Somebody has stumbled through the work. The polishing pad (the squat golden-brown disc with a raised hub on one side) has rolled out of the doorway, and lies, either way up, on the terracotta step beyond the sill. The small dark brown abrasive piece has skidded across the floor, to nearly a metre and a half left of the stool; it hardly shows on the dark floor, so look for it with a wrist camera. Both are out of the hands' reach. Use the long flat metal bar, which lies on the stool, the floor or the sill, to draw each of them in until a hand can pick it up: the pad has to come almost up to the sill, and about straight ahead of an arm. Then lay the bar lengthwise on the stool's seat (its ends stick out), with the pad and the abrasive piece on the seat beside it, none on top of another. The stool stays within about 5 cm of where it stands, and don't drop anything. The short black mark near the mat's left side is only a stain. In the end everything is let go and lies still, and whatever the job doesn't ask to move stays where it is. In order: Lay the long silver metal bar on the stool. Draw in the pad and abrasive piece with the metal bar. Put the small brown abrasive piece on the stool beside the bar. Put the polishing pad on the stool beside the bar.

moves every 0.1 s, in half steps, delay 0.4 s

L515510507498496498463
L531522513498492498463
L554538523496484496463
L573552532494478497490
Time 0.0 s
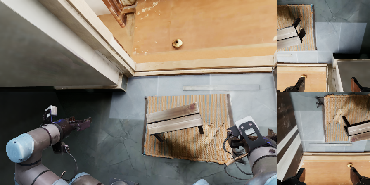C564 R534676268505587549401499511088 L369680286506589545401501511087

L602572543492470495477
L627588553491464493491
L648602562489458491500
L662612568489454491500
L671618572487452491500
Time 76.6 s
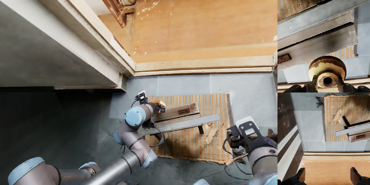C564 R534676268505587549401499511088 L438755310509592537402500522040

L499520492
L499510494
L498504496
L498502496
hold
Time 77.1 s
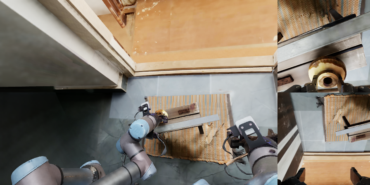C564 R534676268505587549401499511088 L438764301509592537402501522040

hold
L500508498
L500514498
L500520500
L500524500
L500518500500500500522
L500512500500500500522
L500506500500500500522
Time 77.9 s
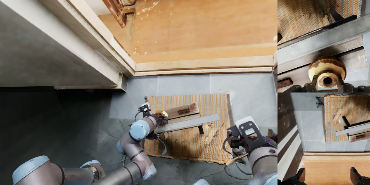C564 R534676268505587549401499511088 L438765300509592537402501522040

L500500500500500500522
L500500500500500500519
hold
hold
hold
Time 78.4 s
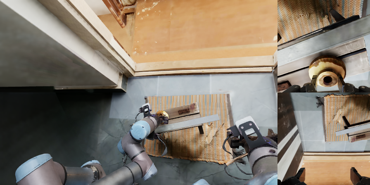C564 R534676268505587549401499511088 L438768300509592537402501522051

L500488500
L500476500
L498448500
L498420500
L476392504
L454372506
L420368509
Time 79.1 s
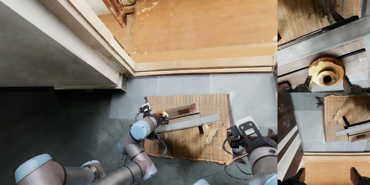C564 R534676268505587549401499511088 L438767300509592537402500522062

L395368511
L389384512
L391398511
L408420508
L428438506
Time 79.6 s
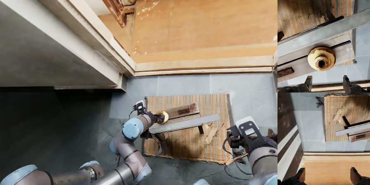C564 R534676268505587549401499511088 L433752301509592537402500522062

L452458504
L470474503
L484484501
L492492501
L496494500
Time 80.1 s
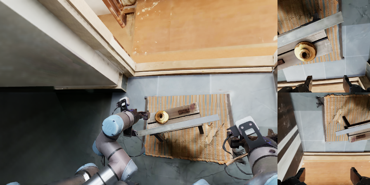C564 R534676268505587549401499511088 L419738302509592537402500522062

L498496500
hold
hold
hold
hold
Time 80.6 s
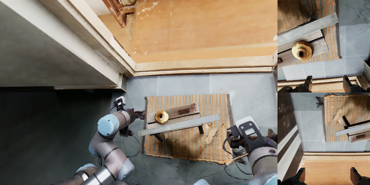C564 R534676268505587549401499511088 L416736302509592537402500522062

hold
hold
hold
hold
hold
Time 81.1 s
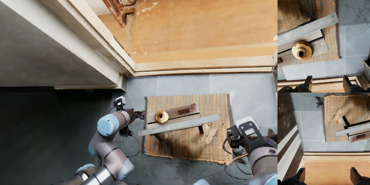C564 R534676268505587549401499511088 L416735302509592537402501522062

hold
hold
hold
hold
hold
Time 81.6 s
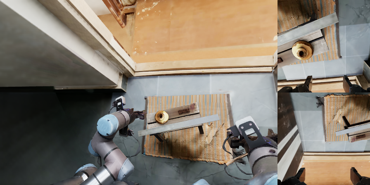C564 R534676268505587549401499511088 L416735302509592537402501522062

done
